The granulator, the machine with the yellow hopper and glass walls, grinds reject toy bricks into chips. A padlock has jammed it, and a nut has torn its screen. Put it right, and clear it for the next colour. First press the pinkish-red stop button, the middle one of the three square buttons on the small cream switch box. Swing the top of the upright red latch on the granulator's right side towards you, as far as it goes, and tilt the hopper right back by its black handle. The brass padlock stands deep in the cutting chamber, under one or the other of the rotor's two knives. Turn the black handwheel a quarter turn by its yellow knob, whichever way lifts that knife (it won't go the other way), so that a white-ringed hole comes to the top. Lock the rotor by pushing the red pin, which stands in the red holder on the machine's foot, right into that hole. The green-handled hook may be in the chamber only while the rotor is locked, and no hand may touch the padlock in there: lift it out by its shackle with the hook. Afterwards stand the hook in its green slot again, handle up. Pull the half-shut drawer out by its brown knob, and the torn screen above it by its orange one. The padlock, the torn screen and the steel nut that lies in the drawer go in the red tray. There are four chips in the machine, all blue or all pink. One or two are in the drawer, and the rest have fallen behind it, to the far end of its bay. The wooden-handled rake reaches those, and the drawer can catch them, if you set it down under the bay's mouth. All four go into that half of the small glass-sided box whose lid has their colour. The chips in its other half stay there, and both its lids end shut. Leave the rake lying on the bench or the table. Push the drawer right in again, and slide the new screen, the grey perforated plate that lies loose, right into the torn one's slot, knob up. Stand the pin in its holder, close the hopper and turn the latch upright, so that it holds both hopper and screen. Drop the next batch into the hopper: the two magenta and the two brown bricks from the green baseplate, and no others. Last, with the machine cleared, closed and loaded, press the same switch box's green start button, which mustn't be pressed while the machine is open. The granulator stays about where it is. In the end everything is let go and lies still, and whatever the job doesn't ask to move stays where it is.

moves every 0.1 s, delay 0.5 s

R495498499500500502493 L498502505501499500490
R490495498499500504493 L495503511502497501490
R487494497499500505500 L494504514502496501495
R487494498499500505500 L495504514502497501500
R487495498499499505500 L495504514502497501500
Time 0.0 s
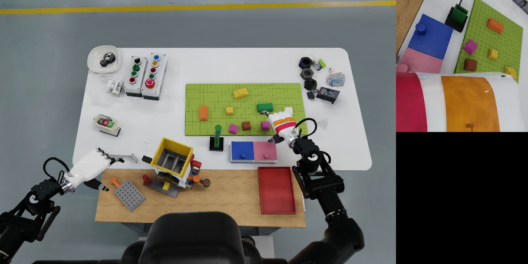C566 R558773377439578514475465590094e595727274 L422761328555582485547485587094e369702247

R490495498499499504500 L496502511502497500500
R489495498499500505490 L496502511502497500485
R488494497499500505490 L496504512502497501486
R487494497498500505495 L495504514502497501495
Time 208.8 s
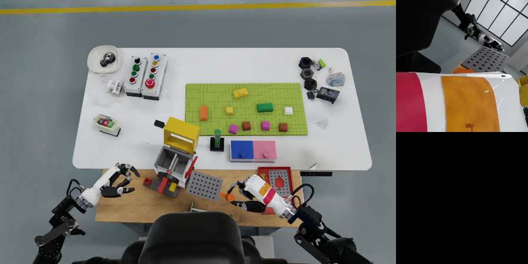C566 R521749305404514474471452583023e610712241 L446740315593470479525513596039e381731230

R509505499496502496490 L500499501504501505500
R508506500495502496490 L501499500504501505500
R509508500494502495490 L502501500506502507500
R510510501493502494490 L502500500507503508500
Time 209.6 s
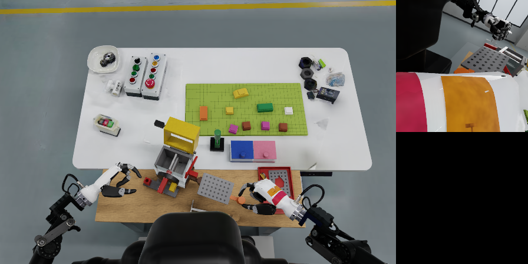C566 R530754304405522476471471591023e613700240 L447742315596490473527505596039e380730231

R498512508496502497490 L501499500505502505500e502504502
R498512508497502497490 L502500500505502504500
R498509506498502497490 L502499500504502503500
R494507506 L502499501503502504500
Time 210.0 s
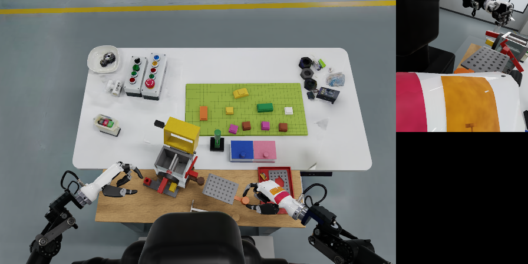C566 R533759305406526478473482594023e613698241 L448742314595502470530500595039e379729232

R490506506 L502500500503502504500
R489506507 L502500500504502504500
R491506507 L502500500504502503500
R491505507500500500490 L501499500503502503500
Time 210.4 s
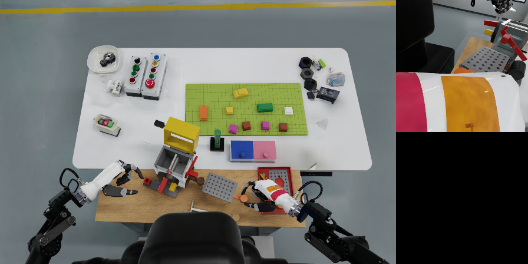C566 R533764307407530479475488596023e612702242 L448742314594510468533496594039e379729233

R492505506 L501500500503502503500
R492504505 L501500500503501503500
R494505505 L501499501502501502500
R494504505 L501499501502501502500
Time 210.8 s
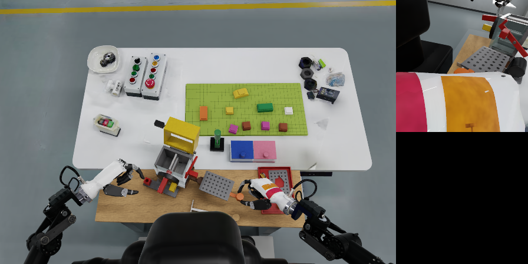C566 R529767310407531479475489596023e612707244 L449743314592517466536494593039e378729234

R496503504499500500490 L500500501
R495502502 L501500500502501502500
R495502503 L501500500502502503500
R494501502 L501500500503502503500
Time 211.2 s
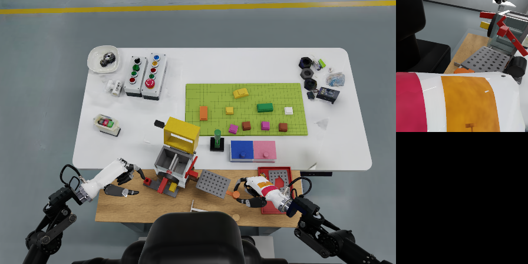C566 R527769312407531479475489596023e610711246 L449743314591521465538492592039e378729235

R495501502 L501500500503501502500e502504501
R495501502 L501500500502501502500e502504501
R495501502
R496501502 L501499501502501501500
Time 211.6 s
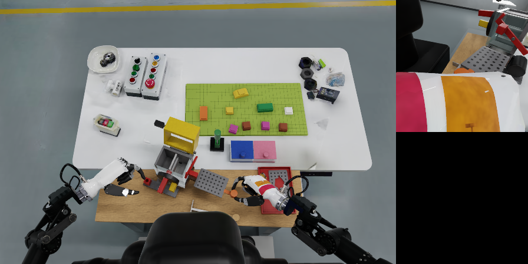C566 R525770313407531479475490596023e610714247 L449743314590524464539491592039e378728236

R496501502 L501499501503501502500
R496501502 L501499500503501502500
R496502502 L501499500502502502500
R496502502
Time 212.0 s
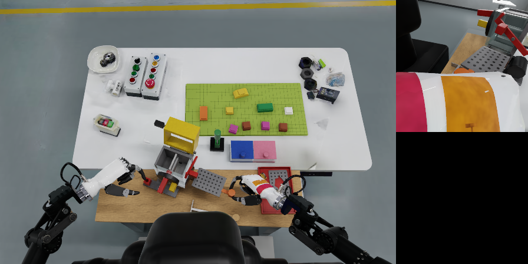C566 R523770314407531479475490596023e609716248 L450743314589528463541490591039e378729236

R496501502 L501500501502501502500
R496501502 L501501501502501502500
R496501501 L501499500502501502500
R498501501
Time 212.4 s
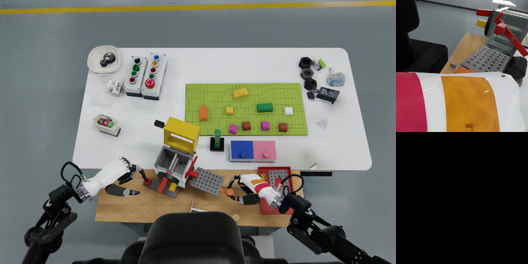C566 R522771314407531479475490596023e608717248 L450743314587531463543488590039e378729237

hold
hold
hold
hold
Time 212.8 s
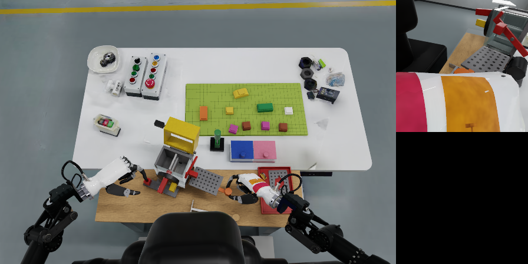C566 R520771315407531479475490596023e608718249 L450743314586534462544487589039e378729237

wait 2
R496502501501499499490
R493503502501499498490
R492502503
R492500503
R492499503
R492499503
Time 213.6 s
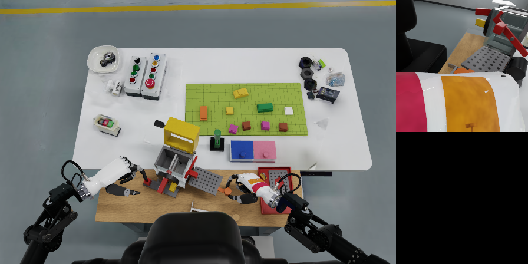C566 R520772315407531479475490596023e607719250 L450743314585535462545487588039e377728238

R494500502
R494500501
R494499502
R495499502
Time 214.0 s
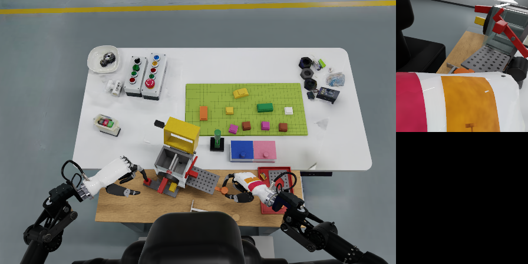C566 R517773316408532479474490596023e606722251 L450743314585535462545487588039e377728238

R497499501
hold
hold
hold
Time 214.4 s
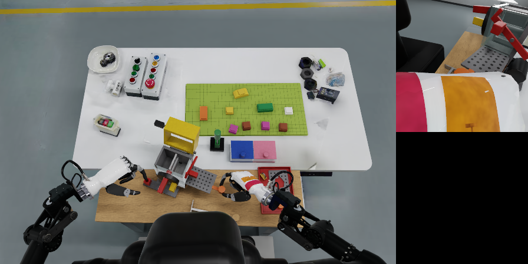C566 R515773317408532479474490596023e605723253 L450743314585535462545487588039e377728238

R494499503 L501501500503502503500
R488499505 L502502500506504505500
R485499505 L503501499507505506500
R488500504 L502500500505504505500
R488500504 L502500499505505505500
R487500505 L503501499506505505500
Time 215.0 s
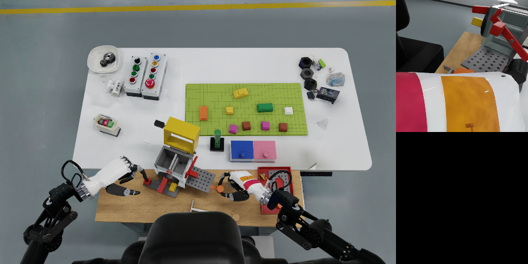C566 R513773318408532479474490596023e604724254 L450743314585536462545486588039e377728238

R486499506 L503501500506505505500
R486499506 L503501499506505505500e495491509
R491500504 L501500500504503503500e494490506
R491500503 L501500500503503504500
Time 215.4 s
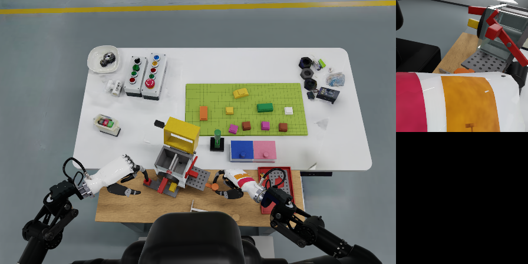C566 R509773320408532479474490596023e602728256 L451744314579546461551483584039e377727240

R488500504 L502501499504504505500
R485500505 L503500499506506505500
R485500506 L503500499506506505500
R490500504 L502500500504503503500e496491507
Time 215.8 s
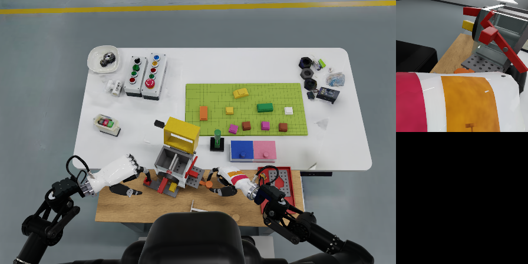C566 R504773322408532479474490596023e599731260 L452744314574555460558480579039e376726243

R490500504 L503501500506505505500e495489509
R489500504 L502502500508508508500
R490500504 L503499500508508506500
R492500504 L504499501509508506500
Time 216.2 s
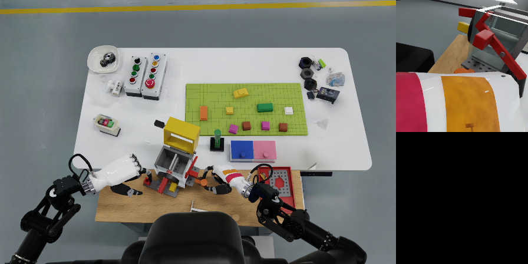C566 R499773323408532479474490596023e596734262 L453745313567562460564479574039e374724246

R492500504 L505501500511510508500e497489516
R495500502500500500523 L506500500512512509500e497487519
R498500501500500500523 L503499502513513510500
R499500500500500500514 L505499502512513509500
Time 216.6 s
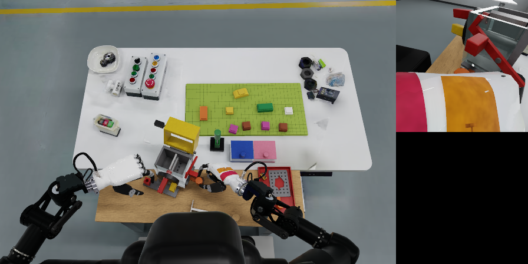C566 R495773325408532479474490596023e592736265 L454745313559571461572477566039e373721250

R501501500500500500505 L505499503512513508500
L504497505513513508500e498463524
L502494508515513509500
R501502501 L503492510515513509500
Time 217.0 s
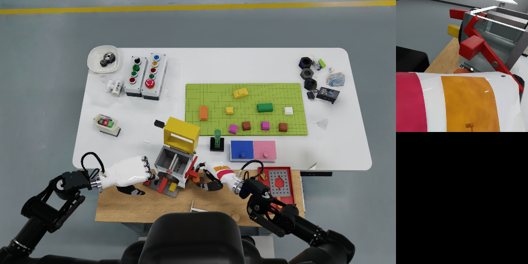C566 R492773326408532478474490596030e591737267 L456747313544582464583478551039e373717256

R501501500 L504494507513513508500
L503491508510509504500
L503492507509508504500
L503497505509510505500
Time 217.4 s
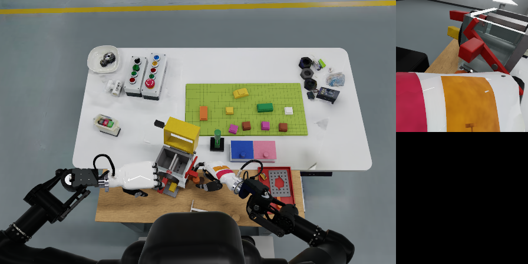C566 R492772326408532478474489596036e590737267 L459749311528591469593482531040e372708264

L505497504508510505500
L506494506509510505500
L505498503508510505500
L505498503508510505500
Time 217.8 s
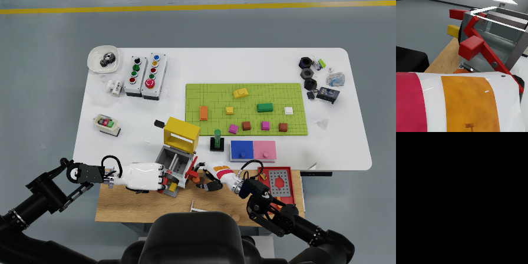C566 R492773326408532478474490596036e591737267 L460749312515597479598488514040e374698272

L505499503507511505496
L505499503507512505500e514477516
L505496504508511505500
L506497504508511505500
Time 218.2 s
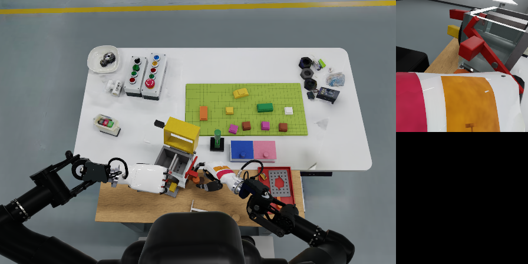C566 R492773326408532478474490596036e591737267 L461749313506599487600494500040e377691277

L504501502506511506500
L504500502506510506500
L504499502504506503500
hold
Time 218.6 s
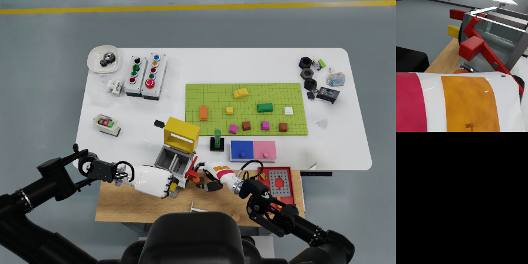C566 R492773326408532478474490596036e591737267 L462750313498600496599501485040e381684282

hold
hold
hold
hold
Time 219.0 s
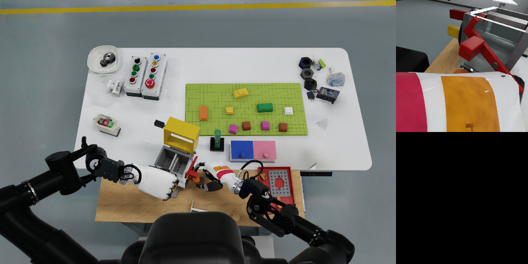C566 R492773326408532478474490596036e591737267 L464750314491599505596510473040e386679286

hold
R505498502 L499504500
R510495503 L499508500
R513493504499500500500 L500511499
R513493503 L500511499e506495505
R514493504 L500511499e507493505
R508496503 L503501503
R504493502497501501500 L502502501
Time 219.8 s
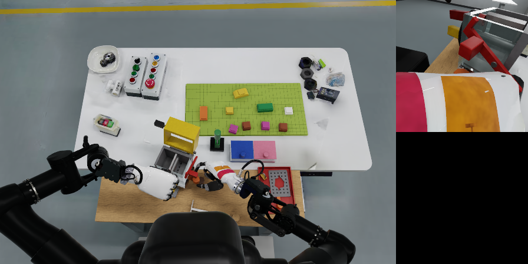C566 R493772327408532478474490596036e591736267 L464751314491599506595511471040e387679286

R502488501495501502500 L501504501
R503484503495501502500 L501506500
R503485503495501502500 L500506500e506496504
R503485503495501502500 L500506499e506494504
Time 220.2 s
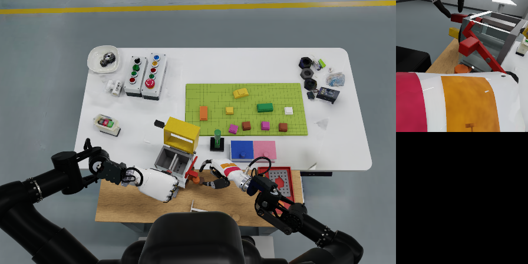C566 R498769328408532478474491596036e595733266 L463755313491599505595510472039e388678288

R503485503495501503500 L503502502
R502489503497501502500 L502502501
R501491502493504501500 L501501500500500500469
R499490500486508502500 L500501500500500500469
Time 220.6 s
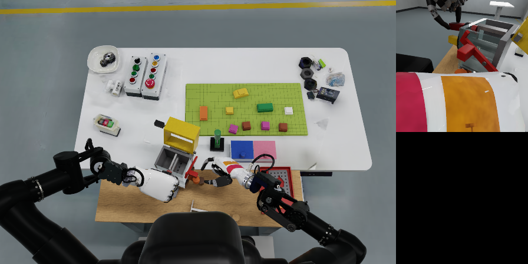C566 R500765328406527478476497597036e596731267 L463757313491599505595511472039e389678289

R498492500485510503500 L500500500500500500491
R497496499486510504500 L500500500500500500495
R495499498485510504500e500493510 L500500500500500500495
R494500497484511504500e501489513 L500500500500500500495e504495501
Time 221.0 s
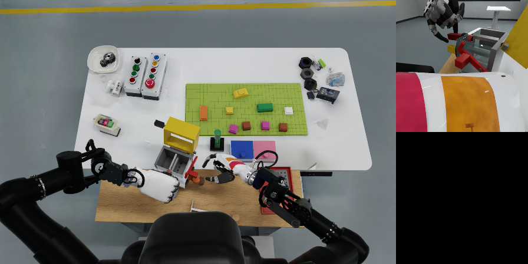C566 R501760329405522478479504598036e597730268 L464758314491599506595511471029e390677290

R495501498488508501500 Le504495501
R493500497492505501500
R492500498493504501500
R493501498494503501500e500485515
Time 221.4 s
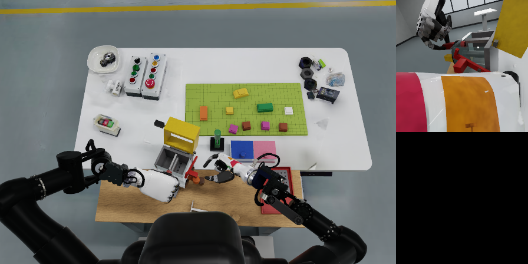C566 R500758329402514488492525597036e596730269 L464759314491599506595511471016e390677290

R494500500497502500500
R495500502
R494500501
R494501500e499487511
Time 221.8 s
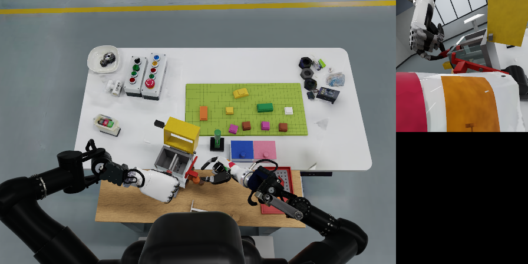C566 R498759328400509498502541591037e596726274 L464759314491599506595511471016e391676290

R495501500e500483513
R498500502
R497499502
R496500501
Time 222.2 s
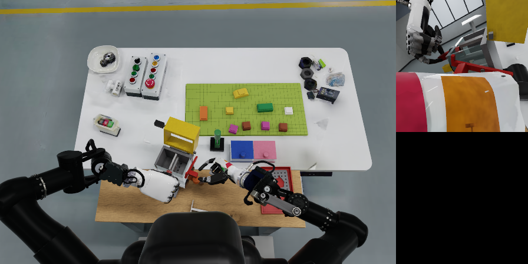C566 R495759327400508500504545589037e595722278 L464759314491599506595511471016e391676290

R495500500e498486511
R495501501e498482513
R497500503
R497500502
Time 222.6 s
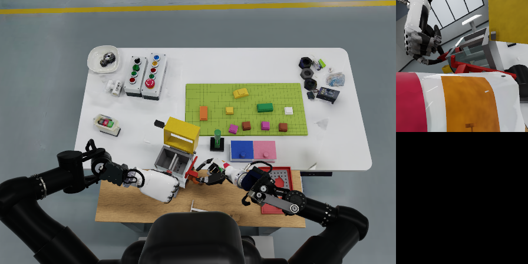C566 R494759327400508500504545589037e595719282 L464759314491599506595511471015e391676290

R496500500
R495500500e496488510
R496500501e496485510
R499499503
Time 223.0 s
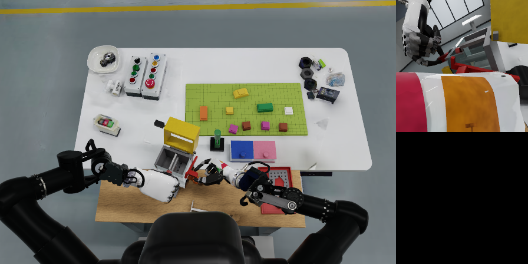C566 R492759327400508500504545589037e594715285 L464759314491599506595511471015e391676290

R501500502
hold
hold
hold
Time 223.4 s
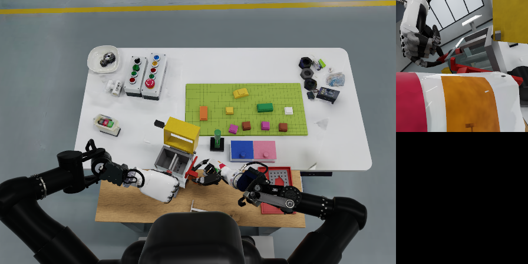C566 R490759327400508500504545589037e593713287 L464759314491599506595511471015e391676290

hold
L498501495
L496501489
L494501486
L493501487499499499490
L493500488
L493500486499498499490
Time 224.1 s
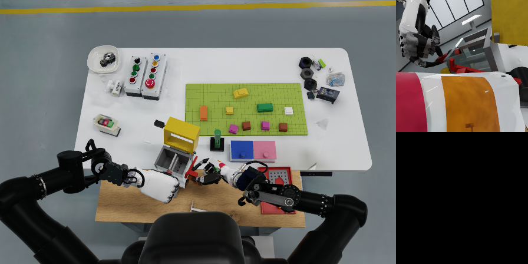C566 R490759328400508500504545589037e593711288 L464759314491599506595511472015e391676290

L494500488499497499490
L495499495496491496490
L495499500493486493490
L493500501492484493490
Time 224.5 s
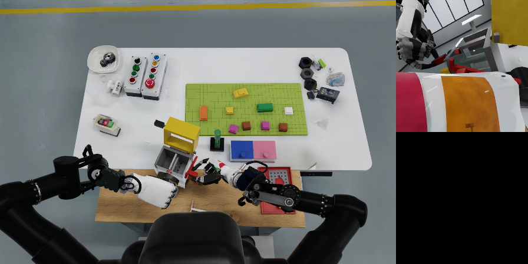C566 R490759328400508500504545589037e593711288 L461759309491599506595510472015e388676287

L492500502492483493490
L493500503492483492490
L493501502491484492490
L493501502491484492490
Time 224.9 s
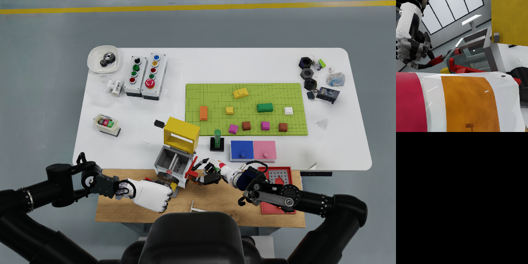C566 R490759328400508500504545589037e593711288 L459759305495600501598505480015e384677282

L493501504492484492490e489512483
L493501504492484492490e489513483
L490504502490483492490
L491502504490483492490
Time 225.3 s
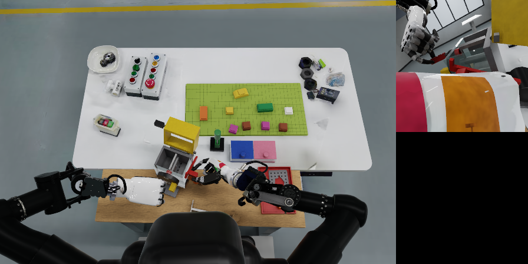C566 R490759328400508500504545589037e593711288 L457759306506599489600494503015e380680277

L492502505491484491490
L492502505491485491490
L492503505491485491490
L493503506491485491490e495511490
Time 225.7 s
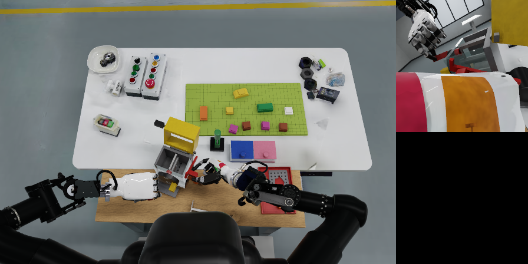C566 R490759328400508500504545589037e593711288 L455758308521596480595484526015e376683272

L493503506491485491490e495512490
L490508502489485490490
L491505505490486489490
L493505506490487490490
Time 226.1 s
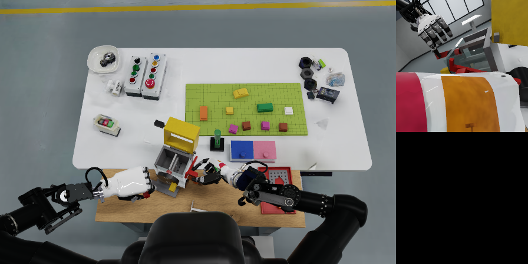C566 R490759328400508500504545589037e593711288 L452759311538589475585478549015e374686268

L494505506490488490490
L495505506490488489490e498514497
L495506506491488488490e497516495
L493512502488488488490
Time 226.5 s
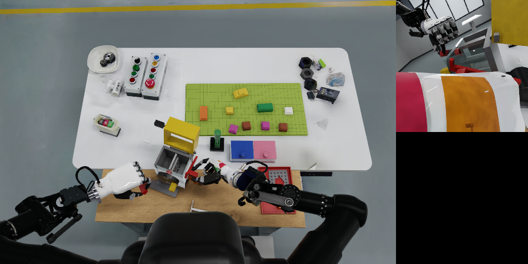C566 R490759328400508500504545589037e593711288 L450759314556579474568474568015e373689266

L494510504489488488490
L497507507490489488490
L498507507491490487490
L498507507491491487490e499521495
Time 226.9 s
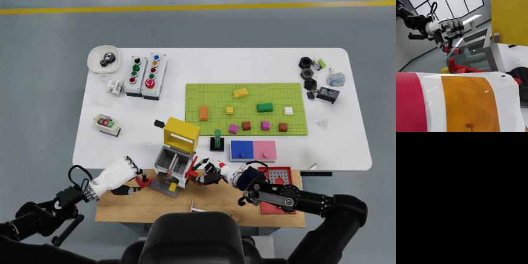C566 R490759328400508500504545589037e593711288 L448759319572565477550474582015e372693266

L497511505489490487490e500522494
L497515502488490486490
L499512503490491486490
L501507502494495491490
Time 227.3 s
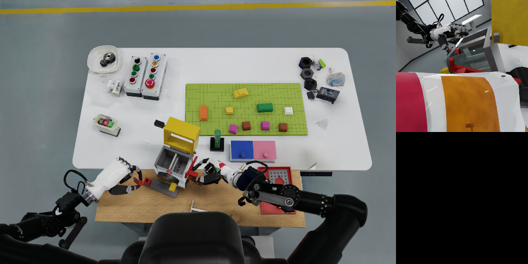C566 R490759328400508500504545589037e593711288 L446761322586548482531480593015e372698266

L502507502495496492490e501517492
L501505505494494489490e501521490
L499514498491495491490
L500510500493496491490
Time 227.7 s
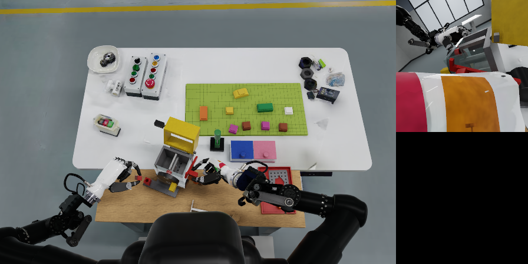C566 R490759328400508500504545589037e593711288 L444763326595528490513488598015e372706265

L501506504495495491490
L502506503495495491490e503519489
L502504501497497494490e502517487
L500512496494497494490
